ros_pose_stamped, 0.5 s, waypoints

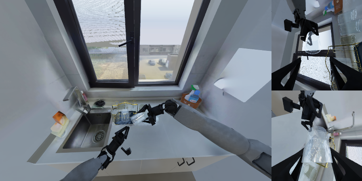R 479 22 220, 2 84 -54, 44 48 76, 68. L 421 115 172, 68 -62 39, 48 -1 -88, 84. Base. Camera 152 60 674, 82 0 -58, 0 -100 0
right_pose: {position: {x: 0.4790, y: 0.0221, z: 0.2200}, orientation: {x: -0.204, y: -0.854, z: -0.468, w: 0.100}}
right_gripper: {position: 0.0676}
left_pose: {position: {x: 0.4215, y: 0.1148, z: 0.1722}, orientation: {x: -0.141, y: 0.536, z: -0.698, w: 0.454}}
left_gripper: {position: 0.0844}
base: {forward: 0.0000, left: 0.0000, turn_left: 0.000}

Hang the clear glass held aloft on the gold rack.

right_pose: {position: {x: 0.4796, y: 0.0228, z: 0.2213}, orientation: {x: -0.204, y: -0.853, z: -0.469, w: 0.102}}
right_gripper: {position: 0.0572}
left_pose: {position: {x: 0.4210, y: 0.1052, z: 0.1753}, orientation: {x: -0.155, y: 0.526, z: -0.711, w: 0.441}}
left_gripper: {position: 0.0845}
